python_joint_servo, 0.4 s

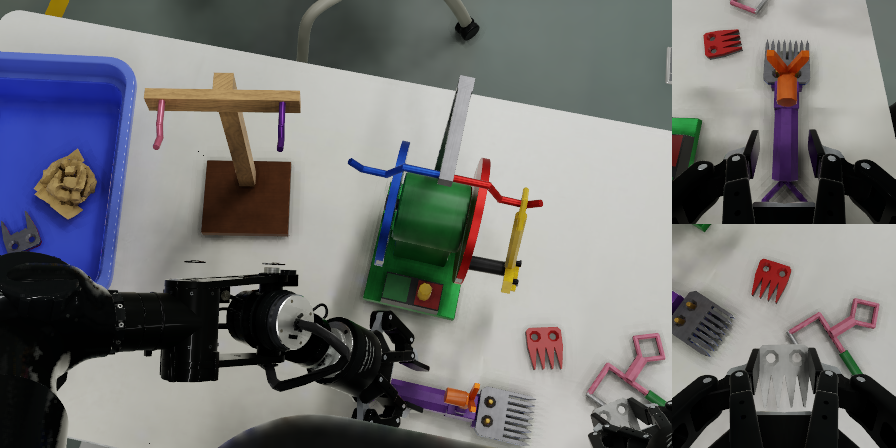R joints 46 -53 -20 96 78 2 16, 278 -258 83, 41 28 -87, 57 -82 0, 46. L joints -45 9 -2 -74 -30 16 22, 255 -23 62, 4 -65 -76, -100 -5 0, 48. Camera 78 32 1034, 35 9 -93, 25 -97 0
right.servo_j([0.797, -0.923, -0.356, 1.670, 1.360, 0.040, 0.276])
right.gripper.move(0.046)
left.servo_j([-0.794, 0.163, -0.028, -1.284, -0.527, 0.281, 0.389])
left.gripper.move(0.048)

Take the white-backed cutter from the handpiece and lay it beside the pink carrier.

right.servo_j([0.648, -0.944, -0.274, 1.662, 1.621, 0.212, 0.455])
right.gripper.move(0.001)
